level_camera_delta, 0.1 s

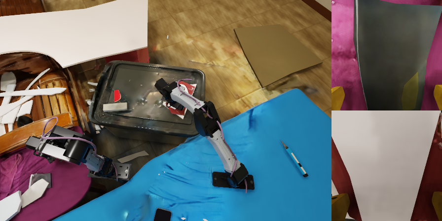R 64 985 569, 22 92 32, 85 -2 -53, 87. L -534 977 267, -21 95 24, 80 2 60, 93. Camera 1029, 1 89 46, 100 -1 0

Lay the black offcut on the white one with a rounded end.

R532445483502494503501 L509514498499500496501
